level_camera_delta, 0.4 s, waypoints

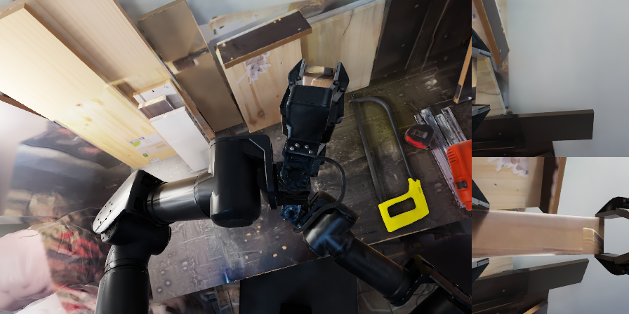R 41 600 201, 24 -26 94, 97 0 -25, 52. L 50 431 234, 24 21 95, 97 0 -25, 52. Camera 852, -21 96 20, 98 22 0

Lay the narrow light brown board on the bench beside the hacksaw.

R500500499500500500459 L500500500500500500538
